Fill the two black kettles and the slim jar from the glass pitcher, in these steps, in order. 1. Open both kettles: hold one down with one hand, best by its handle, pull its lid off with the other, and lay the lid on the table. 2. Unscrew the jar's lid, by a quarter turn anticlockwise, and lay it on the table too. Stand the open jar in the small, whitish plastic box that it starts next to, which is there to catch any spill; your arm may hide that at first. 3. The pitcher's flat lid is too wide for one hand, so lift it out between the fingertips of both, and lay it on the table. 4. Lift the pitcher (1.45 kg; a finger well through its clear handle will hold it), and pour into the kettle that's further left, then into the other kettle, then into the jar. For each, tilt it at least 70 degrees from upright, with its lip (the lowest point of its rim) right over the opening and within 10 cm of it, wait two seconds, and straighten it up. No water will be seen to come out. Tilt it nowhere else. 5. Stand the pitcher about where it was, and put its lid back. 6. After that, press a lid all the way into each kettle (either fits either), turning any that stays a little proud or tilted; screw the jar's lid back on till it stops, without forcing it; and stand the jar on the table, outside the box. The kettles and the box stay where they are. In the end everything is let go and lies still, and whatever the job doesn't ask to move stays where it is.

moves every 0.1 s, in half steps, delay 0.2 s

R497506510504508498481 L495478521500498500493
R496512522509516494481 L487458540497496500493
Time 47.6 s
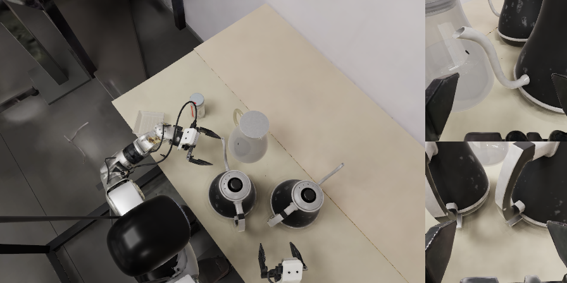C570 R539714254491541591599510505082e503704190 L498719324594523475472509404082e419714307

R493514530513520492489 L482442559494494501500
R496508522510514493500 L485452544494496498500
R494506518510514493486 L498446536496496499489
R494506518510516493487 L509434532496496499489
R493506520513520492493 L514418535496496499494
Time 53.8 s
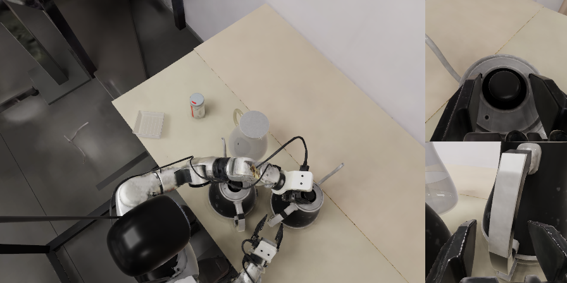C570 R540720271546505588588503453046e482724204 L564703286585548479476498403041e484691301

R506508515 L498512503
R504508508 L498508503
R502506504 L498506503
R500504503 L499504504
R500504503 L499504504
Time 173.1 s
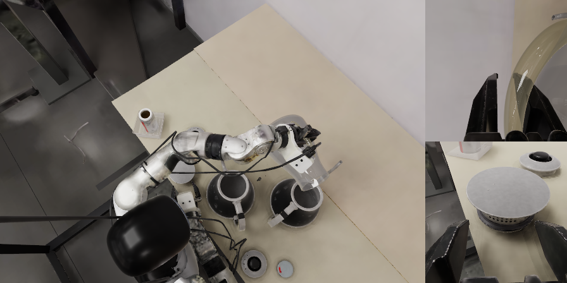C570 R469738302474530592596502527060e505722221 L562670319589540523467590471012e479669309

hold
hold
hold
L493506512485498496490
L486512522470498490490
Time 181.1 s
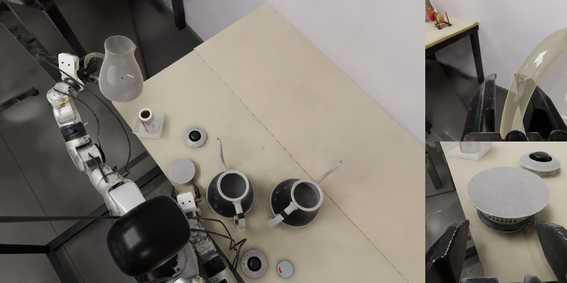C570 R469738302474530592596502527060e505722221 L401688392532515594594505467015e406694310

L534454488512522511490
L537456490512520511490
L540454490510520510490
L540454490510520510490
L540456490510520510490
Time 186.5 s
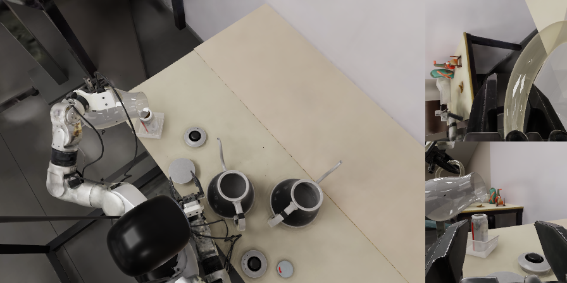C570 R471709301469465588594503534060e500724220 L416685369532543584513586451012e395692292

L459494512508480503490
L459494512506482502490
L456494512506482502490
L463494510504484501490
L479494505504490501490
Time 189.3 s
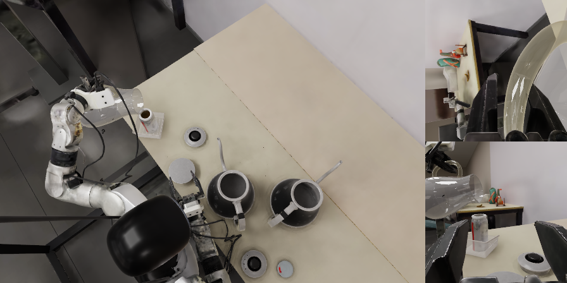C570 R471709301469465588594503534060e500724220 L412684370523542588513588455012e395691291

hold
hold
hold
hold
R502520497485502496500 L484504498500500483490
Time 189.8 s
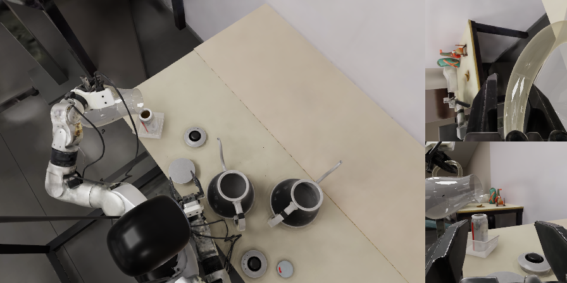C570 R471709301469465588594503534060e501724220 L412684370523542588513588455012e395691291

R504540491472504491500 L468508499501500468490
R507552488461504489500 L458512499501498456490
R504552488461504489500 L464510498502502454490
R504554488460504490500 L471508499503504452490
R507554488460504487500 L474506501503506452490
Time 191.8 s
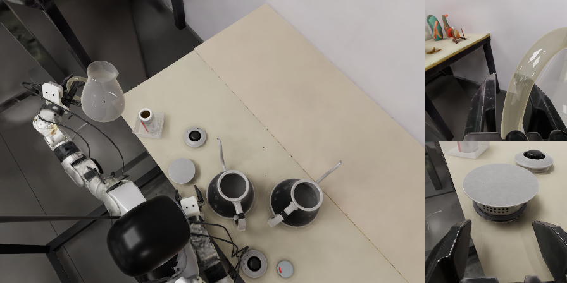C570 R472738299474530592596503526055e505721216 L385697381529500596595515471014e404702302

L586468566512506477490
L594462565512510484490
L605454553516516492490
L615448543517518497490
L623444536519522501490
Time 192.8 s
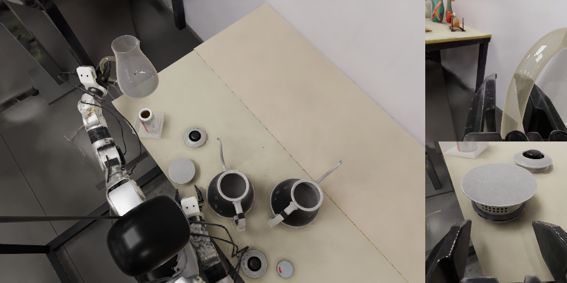C570 R472738299474530592597503526055e505721216 L406705401518498598597485482015e418707313

L615424493526536502490
L620424486527536500490
L639428483527542497490
L621428485525538496490
L619424481528538496490
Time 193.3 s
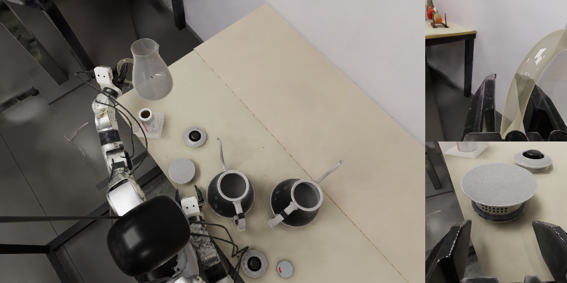C570 R472738299474530592597503526055e505721216 L421707400527499596595486473015e422711312

L622424476528540496490
L641428470526546495490
L622428473526542495490
L620428469528542493490
L623430464526542492490
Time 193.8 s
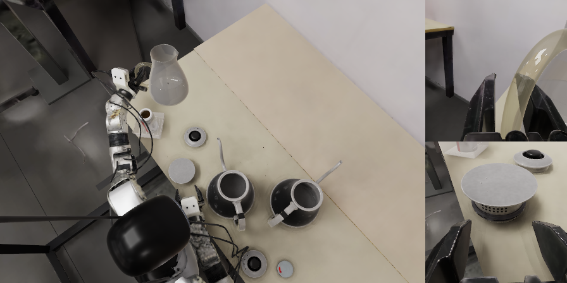C570 R472738299474530592597503526055e505721216 L436708398539499592591485462015e426715311

L640432459527546490490
L622428463527544490490
L619430461526544489490
L622430456526544489490
L637432449526548489490
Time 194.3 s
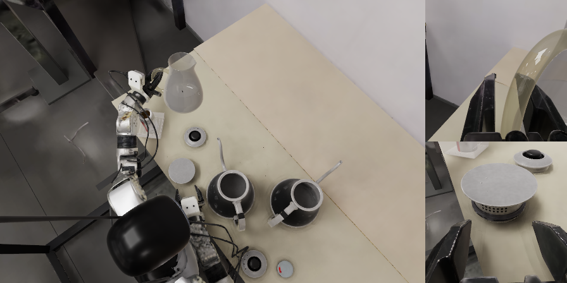C570 R473738299474530592597503526055e505721216 L450710395551499586585485450015e429717310

L621430455526544489490
L618432451525544486490
L621436448524546485490
L634438440524550485490
L615432446525546486490
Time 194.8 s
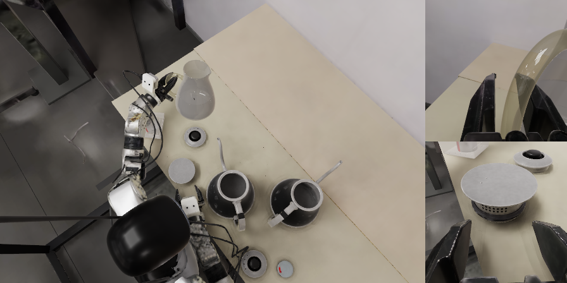C570 R473738299474530592597503526055e505721216 L464712391562500579578484439015e432718309

L613436444524542485490
L616440441524542485490
L629444434524546485490
L611440440524544485490
L607440440522544484490
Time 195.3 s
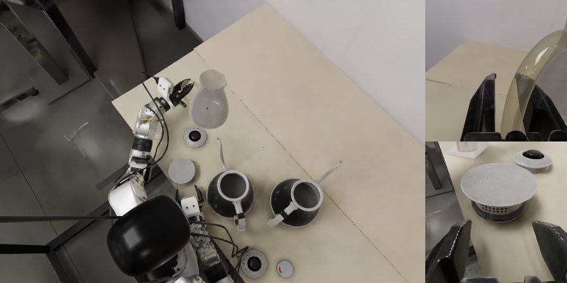C570 R473738299474530592597503526055e505721216 L479714385573499569568484428015e436719309

L610444435520544483490
L625454426517548483490
L608454431516544482490
L604460430515544484490
L604460427514544485490
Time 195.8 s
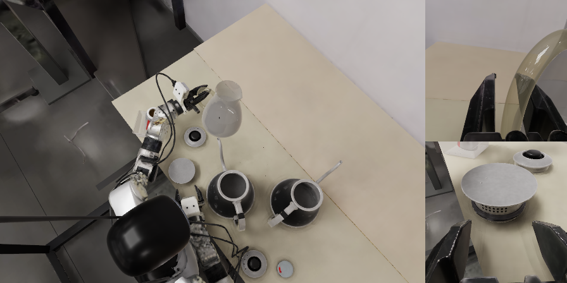C570 R473738299474530592597503526055e505721216 L493715379583496556555485418015e441719309

L614448423519546481490
L604432427521544478490
L593432432521538478490
L580436435519534481490
L582436433517534480490
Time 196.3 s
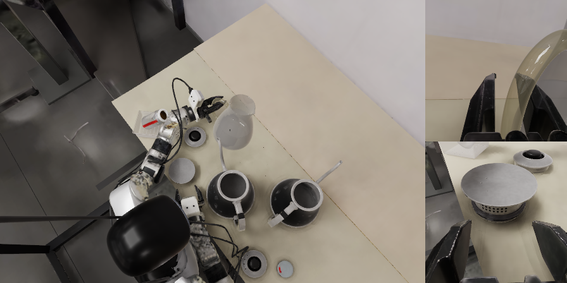C570 R473738299474530592597503526055e505721216 L505721373590498545544483412016e446719309

L576438434516534482490
L571440438515532484490
L567440440515530484490
L564442440513528482490
L563444442513528482490
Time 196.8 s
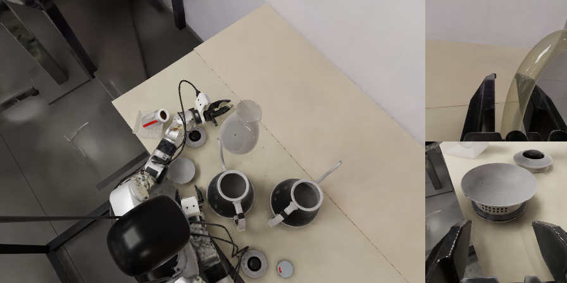C570 R473738299474530592597503526055e505721216 L511721369592496540538484409016e448719309

L562444444512528484490
L562446444514530485490
L558446446511528486490
L554444448511528486490
L550444450511526486490
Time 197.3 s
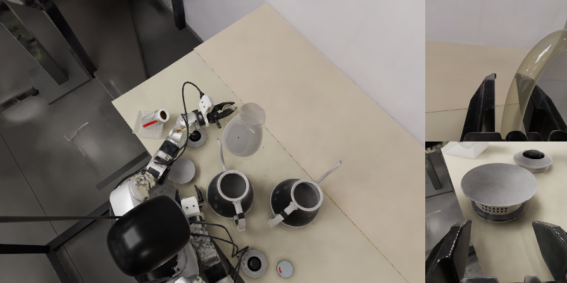C570 R473738299474530592597503526055e505721216 L515721367593494537536485408016e450719308

L548444448511526486490
L547444450511526486490
L547444450511526486490
L538448459511522486490
L521452478509512484490
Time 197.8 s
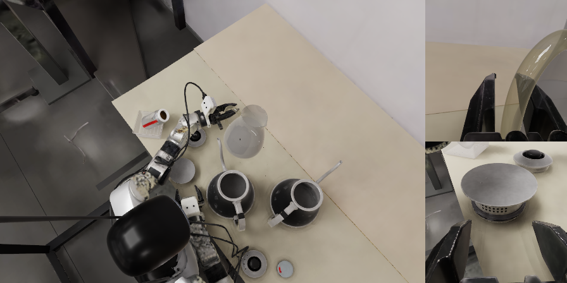C570 R473738299474530592597503526055e505721216 L517721364594495533532485407016e451719308

L508460496507504488490
L503476500505500494490
L500492500
hold
L500506503
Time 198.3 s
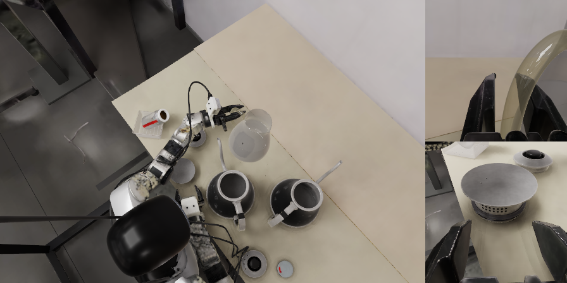C570 R473738299474530592597503526055e505721216 L521714360596487526524487404016e452719308

L499506502
L499504502
hold
hold
L499512502
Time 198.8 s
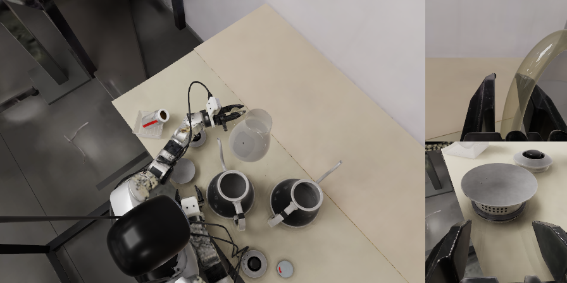C570 R473738299474530592597503526055e505721216 L521714360596487526524487404016e453718308

L500520503
L500526503
L502524501
L504518501
L504516501
L502512501
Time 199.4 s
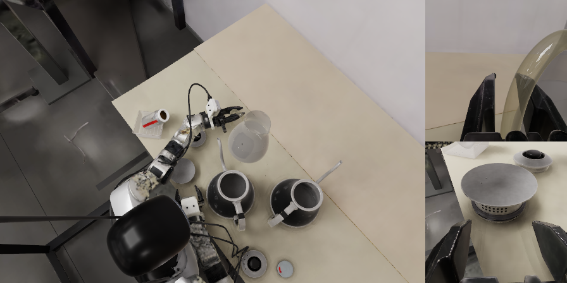C570 R473738299474530592597503526055e505721216 L521719361596488526525486404016e453718309

L502510501
L503510500506500499490
L503512500509500502490
L500514500512500504490
L500518500510500507490
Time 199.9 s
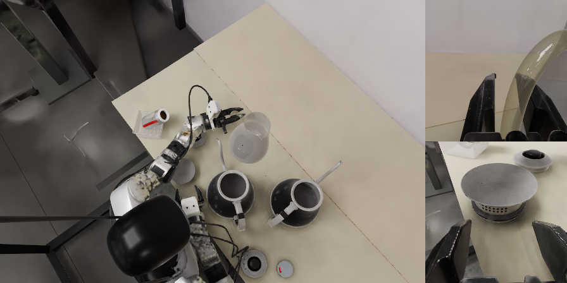C570 R473738299474530592597503526055e505721216 L522721361596486526524488404016e455717309

L500524500508498509490
L498526499507498510490
L498528499504498511490
L500528497502500511490
L500528497500500510490
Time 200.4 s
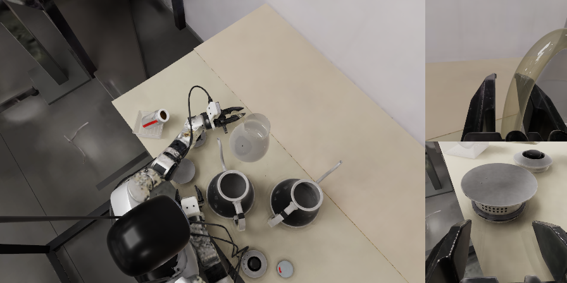C570 R473738299474530592597503526055e505721216 L522720361595482525525496403015e456715311

L500528497497502510490
L500528497497502510490
L501524496496502509490
L501522496497500508490
L501520496495502506490
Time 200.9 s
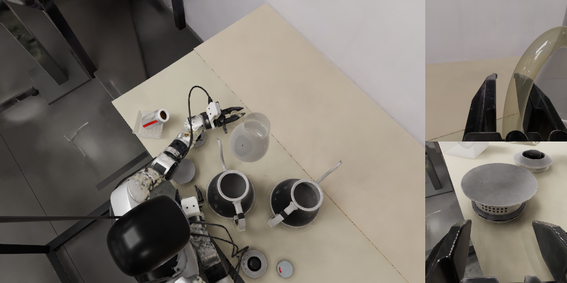C570 R473738299474530592597503526055e505721216 L522721362595483525526499403014e456715311

L501518496496502505490
L501518496495502504490
L501512496
L502510497
L501510498
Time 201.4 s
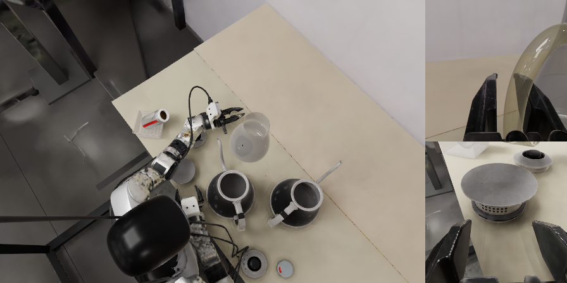C570 R473738299474530592597503526055e505721216 L521722362595484525526499403013e456715311

L500510497
L500510497
L500508497
L500506497
L498504499
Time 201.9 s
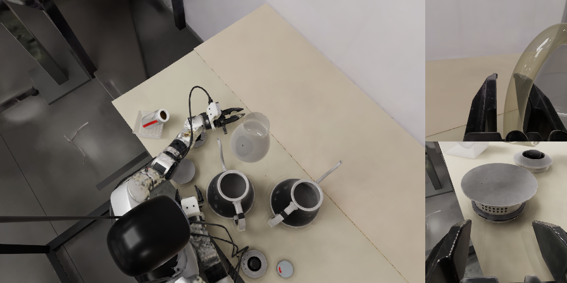C570 R473738299474530592597503526055e505721216 L522722361596485525525499403013e456715311

L500504500
L500504500
L500504500
L500504500
hold
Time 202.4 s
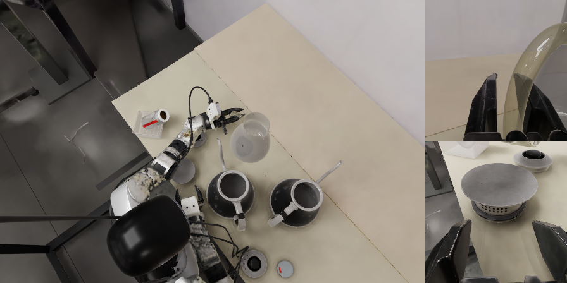C570 R473738299474530592597503526055e505721216 L522722361596485525525499403013e456715311

hold
L500504500500500500516
L500502500500500500516
L497498500503498500512
L499482502507498498500
L500486503
L500492503
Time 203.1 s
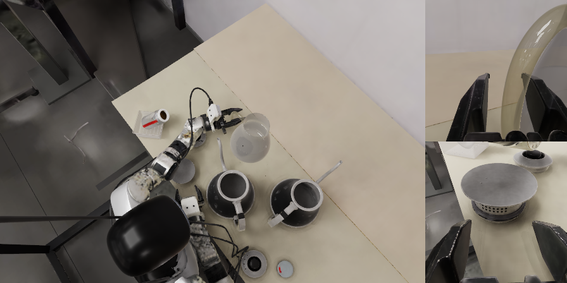C570 R473738299474530592597503526055e505721216 L522724361596487525525497403027e456715311

hold
hold
hold
L474498495500486507500
L449500492498474513500
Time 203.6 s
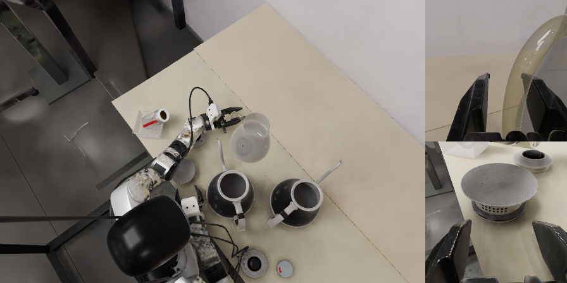C570 R473738299474530592597503526055e505721216 L522723361596486526525497403027e455716310

L435484477495468516500
L437468471494468518500
L458474476496478512500
L454474486500490517507
L439484492501498526507
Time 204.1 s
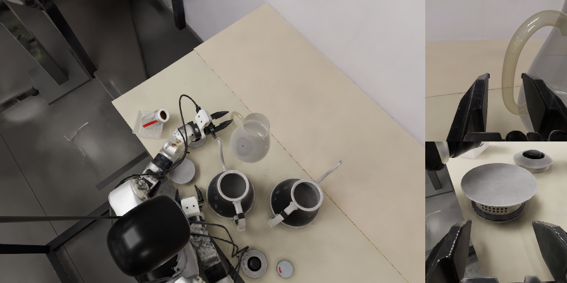C570 R473738299474530592597503526055e505721216 L509723358590498544544498410027e441725300

L432488492500502527500
L430480493498504523508
L425478494498504526508
L419478495500504527505
L418476497497504528510
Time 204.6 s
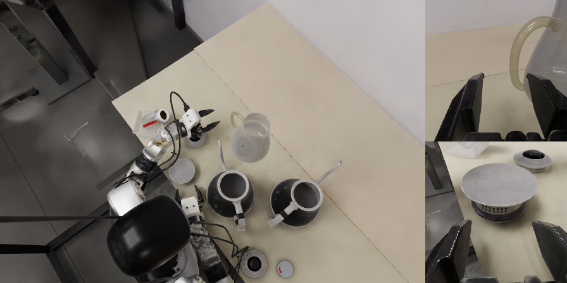C570 R473738299474530592597503526055e505721216 L497719356588514545544509411039e430724300

L417474498495502526509
L412472497493500527505
L436482500494498518500
L434480501494496518511
L424480501493496522510
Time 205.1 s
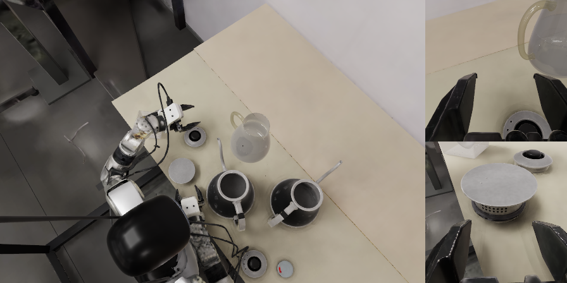C570 R473738299474530592597503526055e505721216 L481713354585533540537518409050e417715304

L413476503491494528505
L410478503490494530509
L406480505489492534508
L424486509491492526500
L429494512491490526500
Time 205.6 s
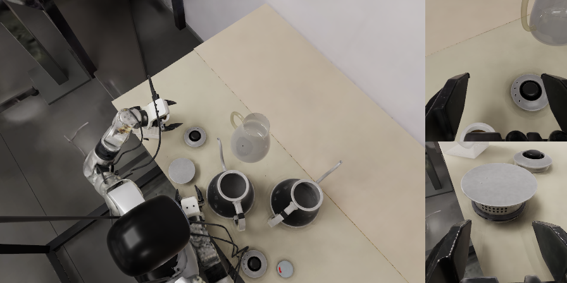C570 R473738299474530592597503526055e505721216 L466709353577552537531521407066e409705306

L423504513489490532500
L421518519491492538500
L435520521493494532500
L449518519495496526500
L458520516496496522500
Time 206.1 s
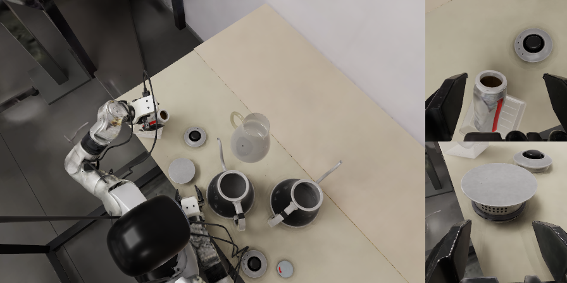C570 R473738299474530592597503526055e505721216 L452711353561573532526520405067e403693306

L466520515497496518500
L472518514498496516500
L473514513499496514500
L473512513499496512500
L473510513499496512500
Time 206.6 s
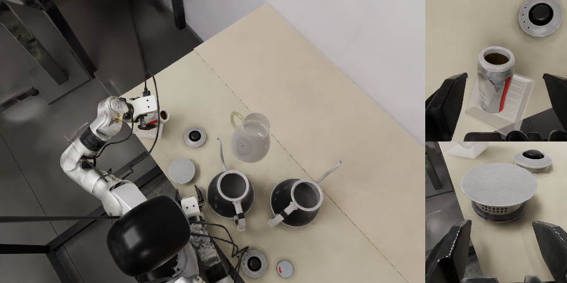C570 R473738299474530592597503526055e505721216 L447716354550582528521520404067e402689306

L475510514499496512500
L476510512500496510500
L479504512500494507500
L483500510502494504500
L483496510502492504500
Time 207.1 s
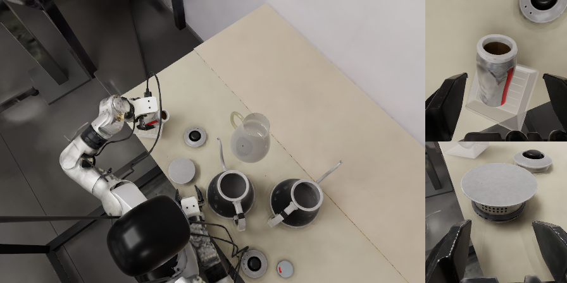C570 R473738299474530592597503526055e505721216 L445719355545586525518519403067e402688307

L483496510502492501500
L483496510502494501500
L483494510502494501500
L487494508503494500500
L492494507
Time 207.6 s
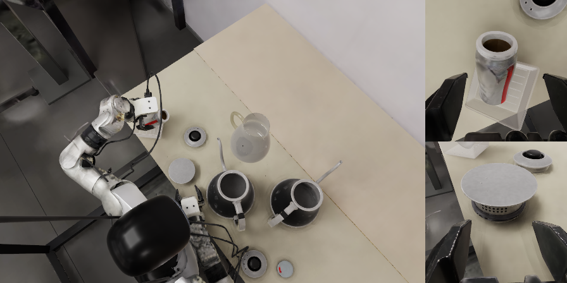C570 R473738299474530592597503526055e505721216 L444720355544587525518519403067e402688307

L498496503
hold
hold
hold
hold
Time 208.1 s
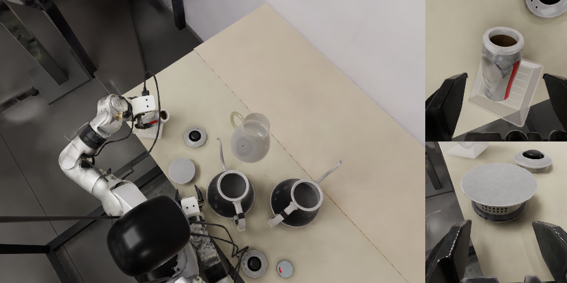C570 R473738299474530592597503526055e505721216 L443719356543586527520520404067e402688307

L508522506
L514538511
L516544509
L512542504
L513536502
L514532501
L511528498
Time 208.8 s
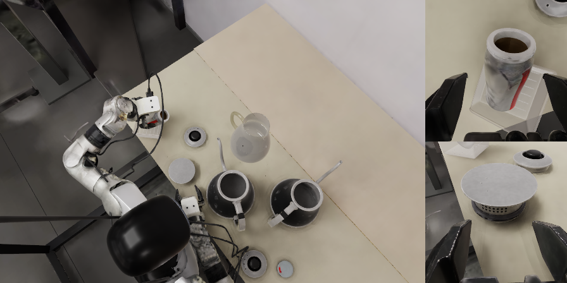C570 R473738299474530592597503526055e505721216 L445725359542586529521522405067e404690308

L510522497
L510520497
L511518498
L513520500
L511518498
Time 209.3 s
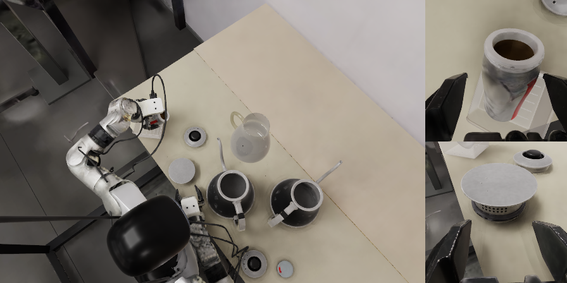C570 R473738299474530592597503526055e505721216 L446729360542586529521522405067e405692309

L508512496
L506508495
L506504495497502498460
L506504495497502498460
L508504493498502499460
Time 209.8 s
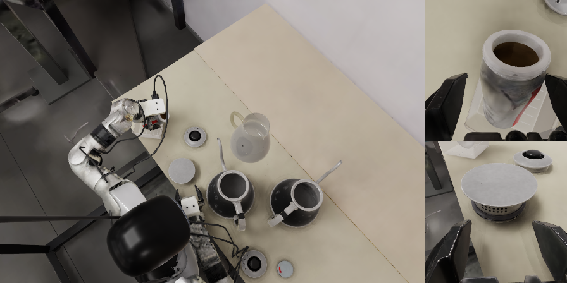C570 R473738299474530592597503526055e505721216 L447732361541586529521522405061e405692309

L508502493498502499460
L506502495498502499460
L504502495497502498460
L502502497
hold
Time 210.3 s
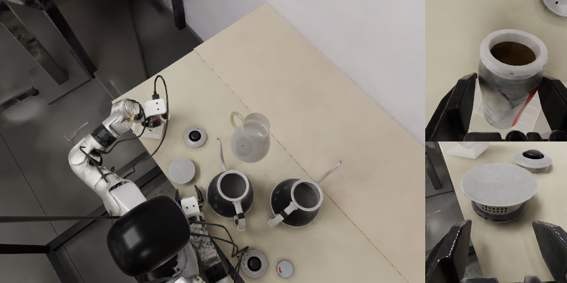C570 R473738299474530592597503526055e505721216 L447732361542586528520522405050e406692310

hold
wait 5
L495492496498496489490
L490480497501494476490
L487474498502494467490
L488472503505494464490
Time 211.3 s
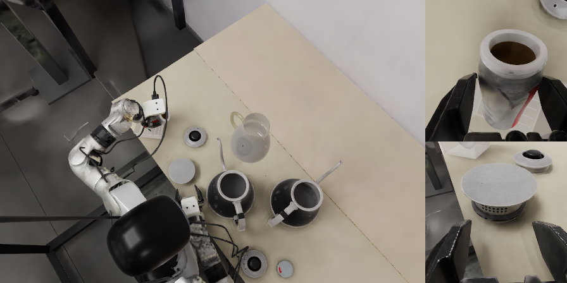C570 R473738299474530592597503526055e505721216 L447731360546584528522520404050e405694309

L487474508506494465490
L486476509509494464490
L484480508511494466490
L484482508509494464490
L484482508509494464490
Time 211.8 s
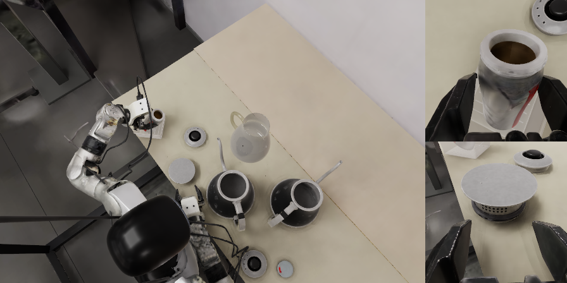C570 R473738299474530592597503526055e505721216 L444730358565570529531511406050e402700301

L482484507508494466490
L481488506508492466490
L481490506508492466490
L486490505507494478490
L488492503507496483490
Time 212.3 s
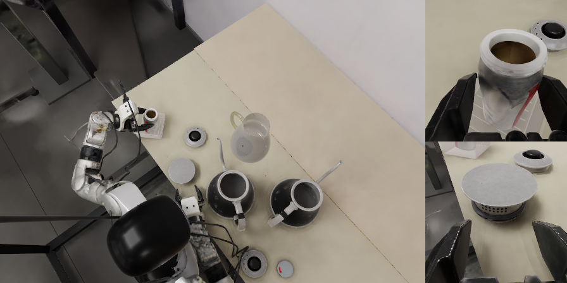C570 R473738299474530592597503526055e505721216 L441729358580549534538502408050e403707296

L488494503507496480490
L486496502507496478490
L489498504505496486490
L494498505505498496490
L496500505
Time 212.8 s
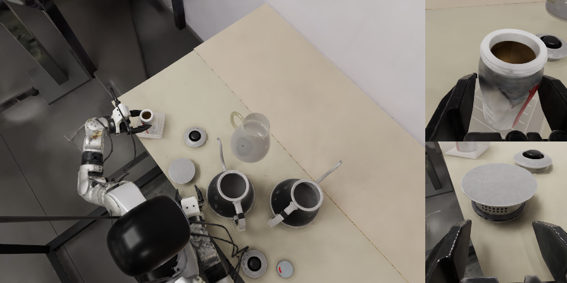C570 R473738299474530592597503526055e505721216 L439730358586535538541497409050e406711294

L498500503
hold
hold
hold
hold
